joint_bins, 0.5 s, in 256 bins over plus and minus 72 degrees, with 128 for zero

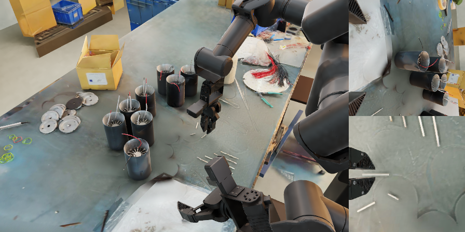R joints 86 -157 -59 -97 -85 58 1, 388 -97 32, 0 0 -100, 97 -23 -1, 15. L joints 57 9 45 -161 24 49 -36, 260 316 210, 76 -26 -60, -31 -95 3, 108. Camera 91 702 881, 37 -64 -68, -87 -50 0

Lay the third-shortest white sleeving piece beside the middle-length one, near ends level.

130 126 128 130 127 127 126 37 128 128 128 128 128 128 128 255
